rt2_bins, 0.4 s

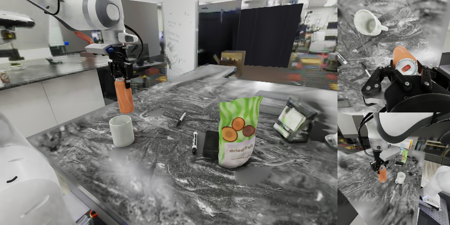R 431 274 172, -1 0 -100, 0 100 0, 67. Camera 33 -367 383, 65 62 -44, 67 -74 -5

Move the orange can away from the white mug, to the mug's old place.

0 191 100 125 128 128 128 176
